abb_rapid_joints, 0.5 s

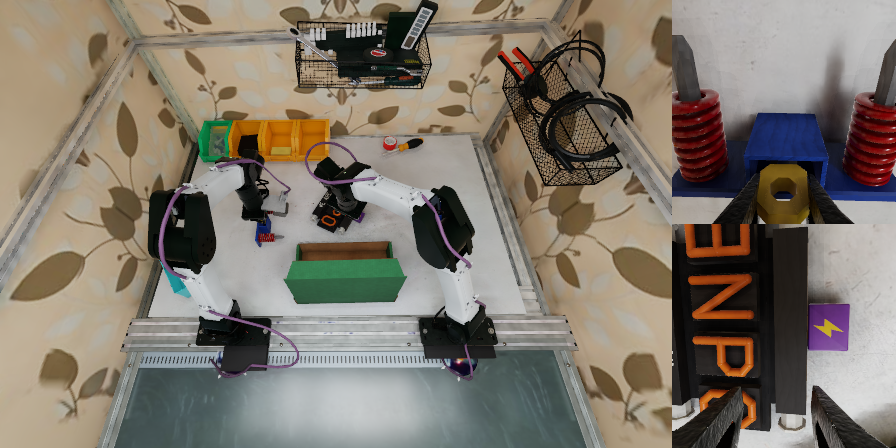R joints 44 122 99 -55 14 72, 360 -15 84, 31 -2 -95, -48 -87 -14, 34. L joints -8 108 77 -58 1 81, 341 262 70, 1 0 -100, -100 -3 -1, 23. Camera -114 -4 840, 49 3 -87, 0 -100 -4
T_ROB_R: MoveAbsJ [43.8,122.4,99.5,-54.9,13.6,72.3], vmax, fine, tool0;
T_ROB_R: g_MoveTo 34.1;
T_ROB_L: MoveAbsJ [-7.6,107.9,76.6,-58.2,0.6,81.2], vmax, fine, tool0;
T_ROB_L: g_MoveTo 22.7;

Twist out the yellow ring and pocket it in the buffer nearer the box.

T_ROB_R: MoveAbsJ [44.0,122.4,99.0,-55.8,14.0,72.4], vmax, fine, tool0;
T_ROB_R: g_MoveTo 33.5;
T_ROB_L: MoveAbsJ [-7.8,108.3,76.7,-58.4,0.4,81.2], vmax, fine, tool0;
T_ROB_L: g_MoveTo 17.1;
